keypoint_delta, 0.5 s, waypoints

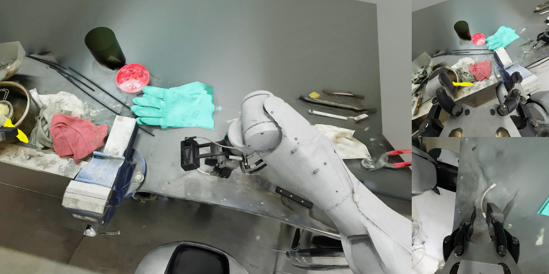R 21 681 167, -38 91 -18, -7 17 98, 23. L -403 440 224, 48 56 67, 81 1 -59, 120. Camera 719, 0 93 36, 100 0 0

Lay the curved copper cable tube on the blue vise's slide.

R490520497500501504501500495
